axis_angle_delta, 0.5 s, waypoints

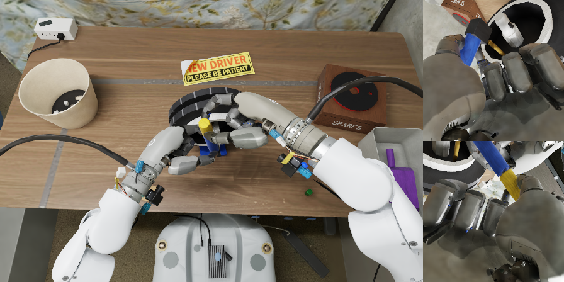R 406 16 346, -9 80 -59, -99 -12 -1, 18, tips -33 -158 232, -32 -187 233, -9 -152 134, 12 -153 130, 32 -156 123. L 408 0 241, 12 -81 -57, 99 17 -3, 19, tips -51 154 226, -52 184 227, -23 155 128, -2 156 126, 18 165 120. Camera 163 4 823, 41 0 -91, 0 -100 0

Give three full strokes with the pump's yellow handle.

right position: -1.1 0.0 0.0; rotation: 0.38 0.76 0.53 0.8; gripper: 3.6; thumb: -0.4 0.7 0.2; index: -0.2 -0.7 0.2
left position: -0.9 -0.2 0.1; rotation: -0.85 -0.49 0.22 0.2; gripper: 0.0; thumb: 0.0 0.0 0.0; index: 0.0 0.0 0.0
